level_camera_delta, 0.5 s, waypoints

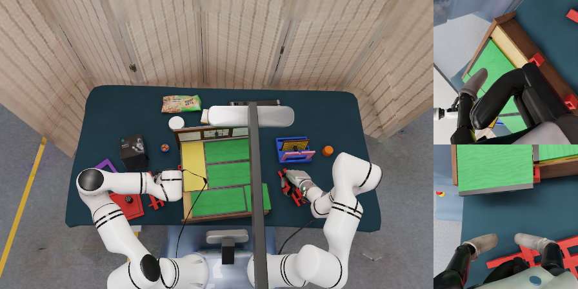R 301 1163 297, -27 91 -33, -7 32 95, 22, tips 14 95 117, 4 119 150, -8 77 94, -25 82 77, -43 75 77. L -162 1082 254, 61 77 -19, -56 58 59, 53, tips 23 89 127, 44 133 144, 34 76 79, 51 74 70, 61 80 51. Camera 1238, 1 92 40, 100 -1 0

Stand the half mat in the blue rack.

R485483493461542527507t500500500i500499500l500500500 L481492508504500493507t500500500i500499500m500500500
